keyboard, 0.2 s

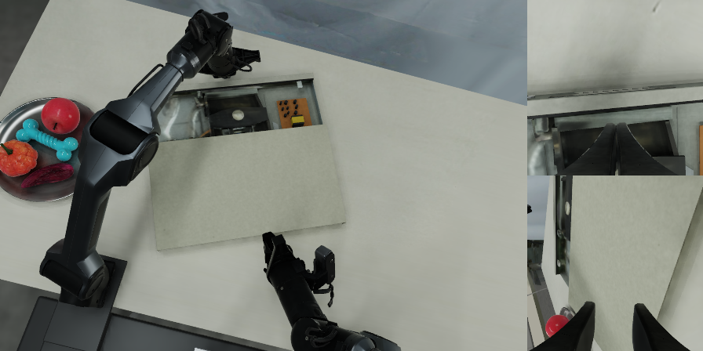R 101 826 141, -28 56 78, 19 83 -52, 24. L 3 838 534, 14 96 24, 98 -17 13, 0. Camera 953, 10 94 32, 99 -11 0

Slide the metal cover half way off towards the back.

esc
